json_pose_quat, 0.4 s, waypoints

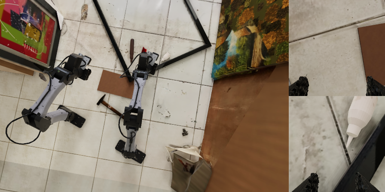R 570 -79 54, 60 -17 -78, 1 -98 22, 38. L 308 249 154, 33 2 -94, 6 -100 0, 58. Camera 259 -185 1302, 8 4 -100, 50 -87 0
{"right": {"position": [0.570, -0.079, 0.054], "rotation": [0.102, 0.943, 0.040, 0.314], "gripper": 0.038}, "left": {"position": [0.308, 0.249, 0.154], "rotation": [0.004, -0.986, -0.029, -0.167], "gripper": 0.058}}

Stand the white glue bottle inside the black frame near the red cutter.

{"right": {"position": [0.615, -0.092, 0.076], "rotation": [0.155, 0.883, -0.051, 0.440], "gripper": 0.044}, "left": {"gripper": 0.059}}
